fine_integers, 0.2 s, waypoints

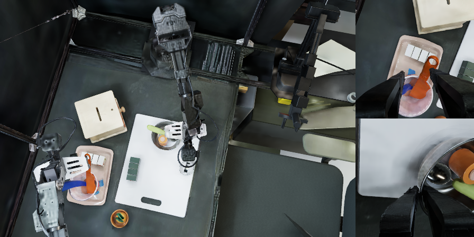R -126 -143 58, 15 1 -99, 95 27 15, 2. L 200 50 262, 17 -43 -89, -91 -41 2, 29. Camera -154 107 1286, 4 -24 -97, -98 -20 1
-12597,-14265,5792,18212,24114,1589,247,20025,4997,26172,23624,-15191,5655,2887

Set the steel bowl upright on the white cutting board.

-12433,-13155,5388,18299,24259,1807,0,20024,4998,26171,23632,-15196,5629,3000
